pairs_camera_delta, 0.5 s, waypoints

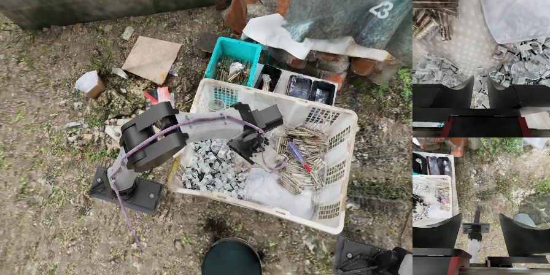R 533 14 503, 24 -27 93, 95 25 -18, 87. L 113 29 933, 22 41 88, -66 73 -17, 29. Camera 1196, -13 -22 -97

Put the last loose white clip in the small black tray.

R: position x=+0 y=+0 z=+0 rotation rx=+0.1 ry=+0.0 rz=+0.0 | L: position x=+2 y=+5 z=+21 rotation rx=-0.1 ry=-0.2 rz=-0.4 grip=+1
